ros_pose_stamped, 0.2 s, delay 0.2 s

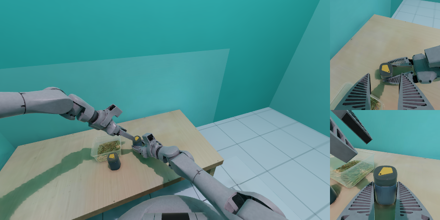R 631 209 39, 63 64 -44, 71 -71 -1, 60. L 603 244 151, 40 -40 -82, -71 -70 0, 78. Base. Camera 35 27 685, 84 1 -54, 0 -100 -1
right_pose: {position: {x: 0.6312, y: 0.2090, z: 0.0393}, orientation: {x: -0.785, y: -0.323, z: -0.487, w: 0.205}}
right_gripper: {position: 0.0597}
left_pose: {position: {x: 0.6034, y: 0.2443, z: 0.1510}, orientation: {x: 0.880, y: -0.368, z: 0.277, w: 0.114}}
left_gripper: {position: 0.0777}
base: {forward: 0.0000, left: 0.0000, turn_left: 0.000}

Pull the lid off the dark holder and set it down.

right_pose: {position: {x: 0.6356, y: 0.2115, z: 0.0363}, orientation: {x: -0.782, y: -0.322, z: -0.494, w: 0.203}}
right_gripper: {position: 0.0549}
left_pose: {position: {x: 0.6033, y: 0.2444, z: 0.1508}, orientation: {x: 0.880, y: -0.368, z: 0.276, w: 0.115}}
left_gripper: {position: 0.0791}
base: {forward: -0.0001, left: -0.0002, turn_left: 0.000}
